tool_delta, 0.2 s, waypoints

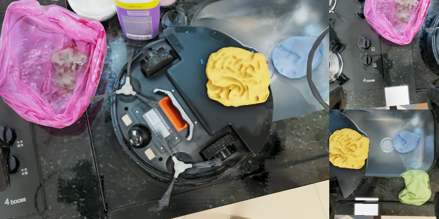R 292 487 188, -13 89 44, 97 1 26, 98. L -260 494 60, -7 90 43, 99 0 15, 84. Camera 790, 0 97 24, 100 0 0

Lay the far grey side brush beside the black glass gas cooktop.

L507524529497496518494
